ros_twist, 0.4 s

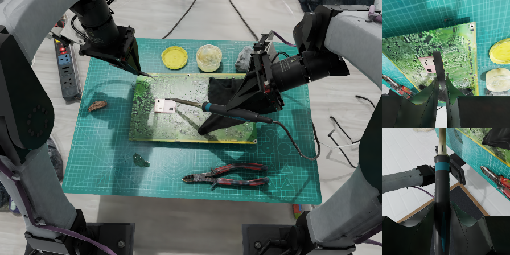R 254 -86 150, -13 87 -48, -24 -50 -83, 21. L 368 131 111, -6 -5 -100, 96 -27 -5, 8. Camera 23 -8 631, 36 1 -93, 1 -100 -1

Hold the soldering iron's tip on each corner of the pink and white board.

right_twist: {linear: {x: 0.000, y: 0.000, z: 0.000}, angular: {x: 0.00, y: 0.00, z: 0.00}}
right_gripper: {position: 0.000}
left_twist: {linear: {x: -0.077, y: -0.040, z: -0.097}, angular: {x: 0.50, y: -0.13, z: -0.02}}
left_gripper: {position: 0.000}
